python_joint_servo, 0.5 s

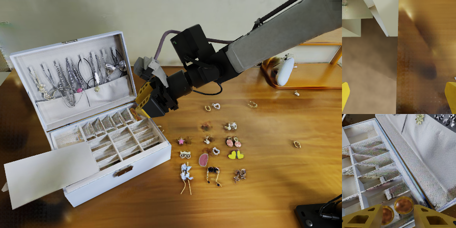R joints 42 116 67 5 -42 -29, 284 8 73, -5 86 -51, 100 3 -6, 30. L joints 13 77 98 -84 7 12, 270 445 304, 46 -1 -89, 0 -100 1, 94. Camera -119 -15 453, 69 -10 -71, -9 -99 4
right.servo_j([0.728, 2.020, 1.168, 0.083, -0.733, -0.514])
right.gripper.move(0.030)
left.servo_j([0.235, 1.337, 1.702, -1.474, 0.121, 0.205])
left.gripper.move(0.094)

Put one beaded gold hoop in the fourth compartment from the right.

right.servo_j([0.638, 1.809, 1.119, -0.186, -0.590, -0.495])
